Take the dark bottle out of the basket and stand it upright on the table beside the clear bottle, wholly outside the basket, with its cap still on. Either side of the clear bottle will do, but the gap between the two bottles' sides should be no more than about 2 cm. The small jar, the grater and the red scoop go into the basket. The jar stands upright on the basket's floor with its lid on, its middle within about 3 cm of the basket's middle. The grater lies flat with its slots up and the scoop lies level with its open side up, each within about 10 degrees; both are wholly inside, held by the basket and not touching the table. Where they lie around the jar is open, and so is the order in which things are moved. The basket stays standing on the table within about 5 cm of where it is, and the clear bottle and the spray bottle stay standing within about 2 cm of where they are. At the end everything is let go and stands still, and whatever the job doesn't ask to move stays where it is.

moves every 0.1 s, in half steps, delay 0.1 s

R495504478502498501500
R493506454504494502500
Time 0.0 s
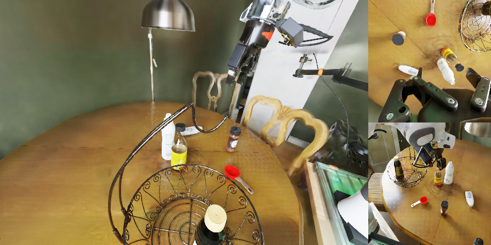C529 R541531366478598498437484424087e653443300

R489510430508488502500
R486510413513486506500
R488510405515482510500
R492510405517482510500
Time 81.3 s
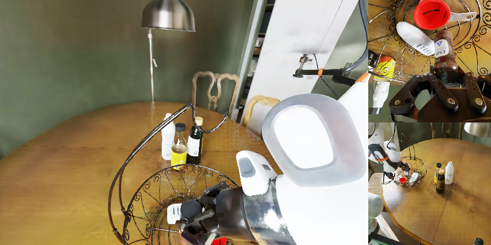C529 R506587297442574534449500414046e607450300

R495512497
R495506497
R496504498
R496502498
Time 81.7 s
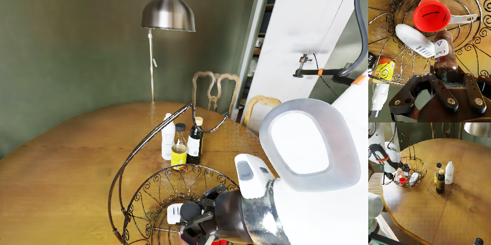C529 R505588297442574534449500414046e606450299

R496502498
R496502498
hold
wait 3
R500500504
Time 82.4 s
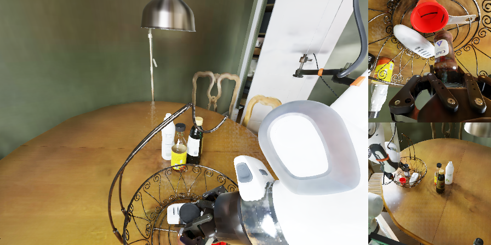C529 R505588296442574534449500414046e605450299

R500500504
R500500504
hold
hold
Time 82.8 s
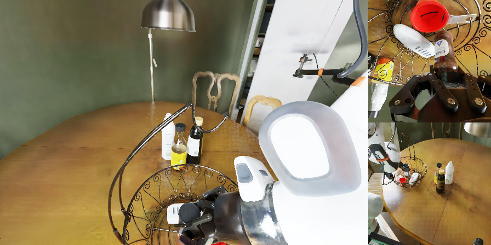C529 R505588296441573535449500414046e605450299

hold
hold
R501500503498500499514
R502500501498500499512
R502500501498500499512
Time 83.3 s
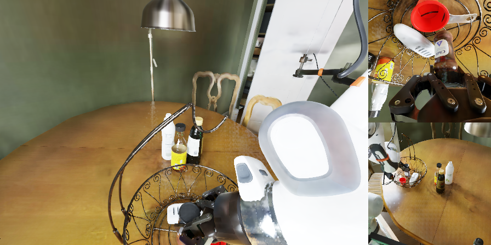C529 R505588297441573535449500414053e605450299

R503500499498498499506
hold
hold
R504500497
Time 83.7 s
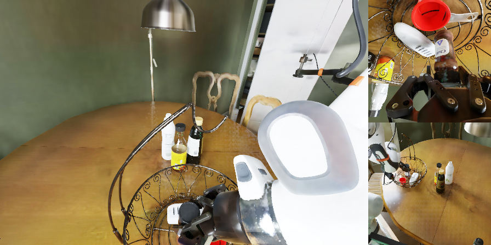C529 R504588297441573535449500414058e605450299

R504500497
R504500497
hold
hold
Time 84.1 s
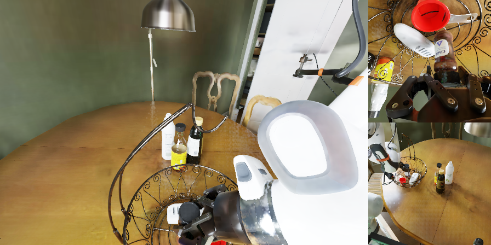C529 R505588297441574534449500414058e605450299

R512484493
R524470487
R540452481
R555440478
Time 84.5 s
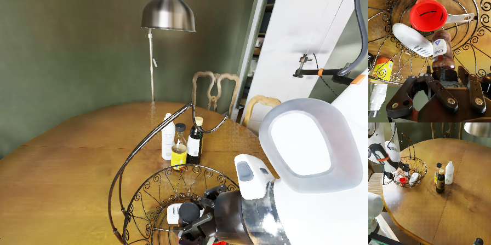C529 R505586295441573533450498413058e608449300

R568432479
R572428484
R576428490505502498500
R578428495507502499500
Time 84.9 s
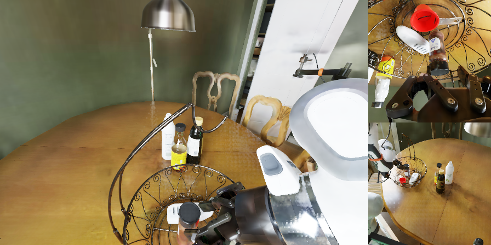C529 R511579291441574531450496413058e617446301

R578430500510502498529
R579430502510502498529
R578434504510502498526
R576436508510502498516
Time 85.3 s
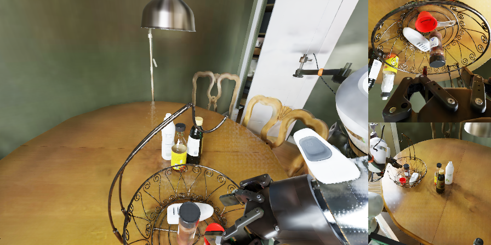C529 R520568287441575530450496413081e633442305

R560454513510504498506
R543472516510504498500
R531488519511504496500
R522498519511504496500
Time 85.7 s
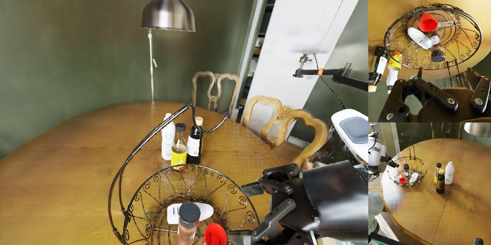C529 R525562286440574530450495413087e643442308

R516502517511504496500
R515502516511502496500
R512500512508502497500
R507498508505500498500
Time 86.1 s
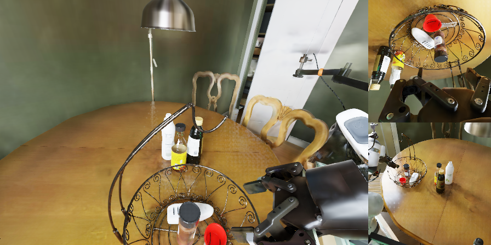C529 R527563288441574533450498414087e644442308

R504498506
R501498503
hold
hold
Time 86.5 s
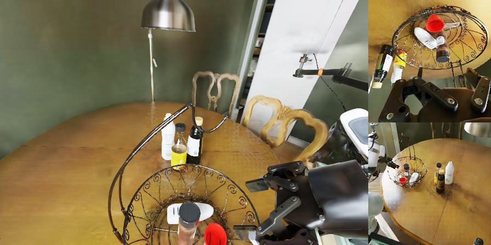C529 R528562288441574534450500414087e645442308

hold
hold
hold
hold
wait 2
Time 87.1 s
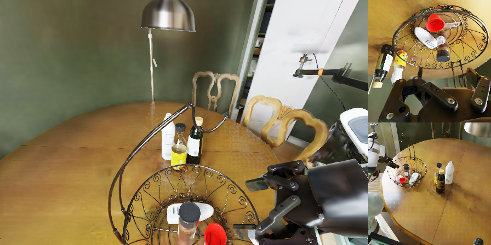C529 R528562289441573534449500414087e645442308

hold
hold
hold
hold
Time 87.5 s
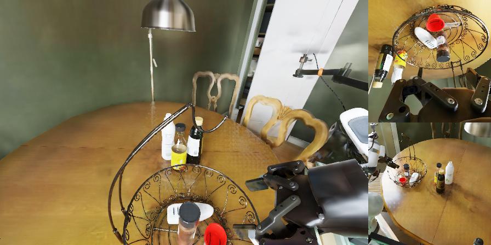C529 R528562289441573534450500414087e645442308

hold
hold
hold
hold
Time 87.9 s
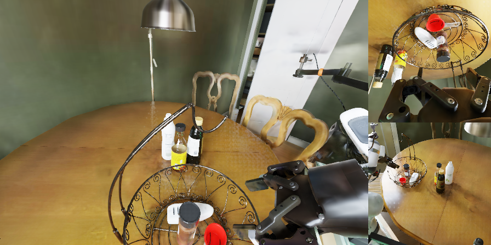C529 R528562289441573534450500414087e645442308

done
